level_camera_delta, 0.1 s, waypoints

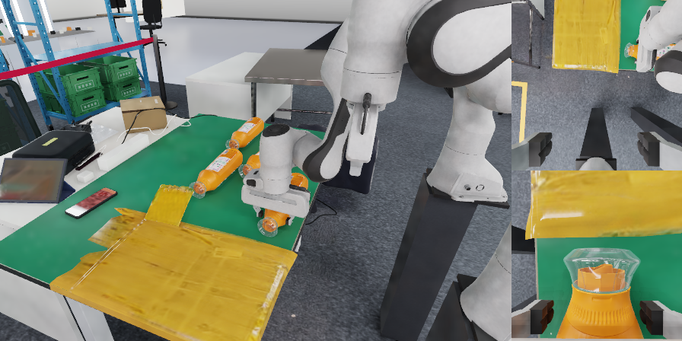R 56 602 741, 1 100 -2, -91 2 41, 78. L 185 268 503, 1 100 -2, 32 1 95, 78. Camera 639, 0 51 86, 100 0 0

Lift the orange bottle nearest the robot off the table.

R498505502502503501500
